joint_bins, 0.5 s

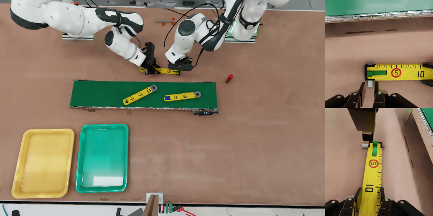R joints 2 52 55 -138 25 206 -81, 286 -2 16, 3 65 -76, 100 -4 1, 34. L joints -53 15 -1 -136 -8 149 -44, 280 118 49, -7 -1 -100, -6 -100 1, 20. Camera 865 19 1036, -32 1 -95, -1 100 1

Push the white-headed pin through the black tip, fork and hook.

128 120 126 131 126 118 128 0 128 124 128 128 128 124 128 57
